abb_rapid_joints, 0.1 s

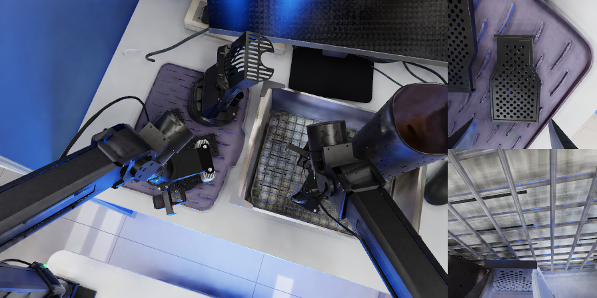R joints 28 110 77 -31 17 -147, 422 -143 51, 47 -8 -88, 17 99 0, 34. L joints -27 95 63 -48 2 33, 285 155 51, 10 -10 -99, -86 -50 -3, 64. Camera 165 -1 771, 28 9 -96, 29 -96 -1
T_ROB_R: MoveAbsJ [27.8,109.5,76.8,-31.4,17.3,-146.9], vmax, fine, tool0;
T_ROB_R: g_MoveTo 33.8;
T_ROB_L: MoveAbsJ [-26.8,94.7,63.3,-48.2,1.9,32.7], vmax, fine, tool0;
T_ROB_L: g_MoveTo 63.5;

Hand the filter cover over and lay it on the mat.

T_ROB_R: MoveAbsJ [28.0,107.3,84.3,-40.4,10.0,-141.8], vmax, fine, tool0;
T_ROB_R: g_MoveTo 18.8;
T_ROB_L: MoveAbsJ [-27.4,85.0,56.7,-42.6,3.3,32.5], vmax, fine, tool0;
T_ROB_L: g_MoveTo 64.5;
